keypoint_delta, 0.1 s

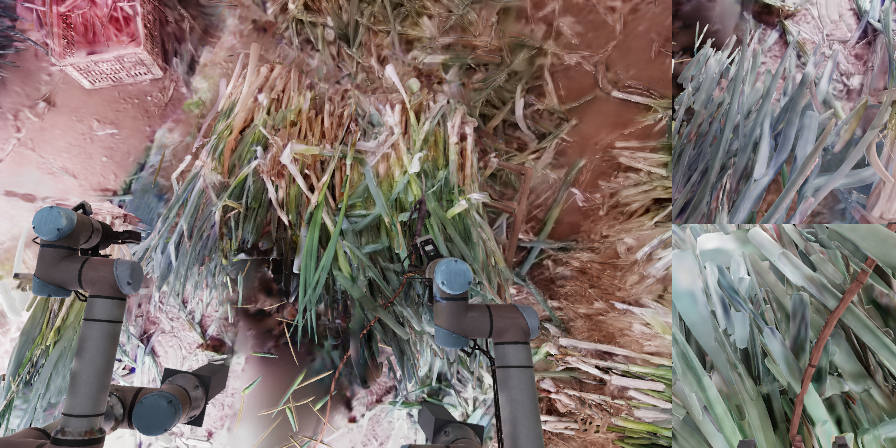R 254 1241 71, 2 100 9, -98 0 17, 43. L -609 1217 152, -1 100 -1, -100 -1 -9, 88. Camera 1937, 0 99 17, 100 0 0

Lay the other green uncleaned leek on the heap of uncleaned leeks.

R515494487494499501503499499 L500500500504500500495500499
